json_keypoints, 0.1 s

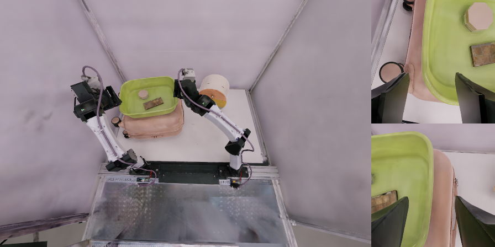R 387 61 389, 92 29 -27, 24 -95 -20, 56. L 286 417 395, 81 11 -57, 27 -94 21, 55. Camera -165 19 969, 49 1 -87, 2 -100 0
{"right": {"points": [277.1, 26.1, 421.9, 378.2, 96.9, 397.0, 396.5, 24.8, 381.9]}, "left": {"points": [187.8, 403.7, 463.0, 295.8, 381.9, 402.5, 275.3, 452.2, 386.9]}}

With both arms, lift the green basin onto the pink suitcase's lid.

{"right": {"points": [272.6, 18.5, 426.6, 378.3, 82.7, 403.6, 392.3, 9.8, 388.7]}, "left": {"points": [185.1, 400.6, 466.9, 292.6, 370.4, 408.8, 277.0, 442.7, 392.0]}}
